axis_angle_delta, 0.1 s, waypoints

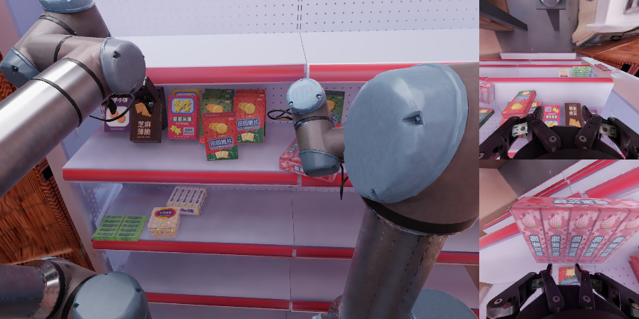R 518 -150 52, 66 -28 -70, 39 92 0, 52. L 377 332 206, 48 -1 -88, 2 100 -1, 87. Camera -344 -3 540, 83 10 -54, 9 -99 -4

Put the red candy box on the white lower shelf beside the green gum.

right position: -1.2 0.4 -0.4; rotation: 0.37 0.93 0.00 1.7; gripper: 5.2
left gripper: 8.8
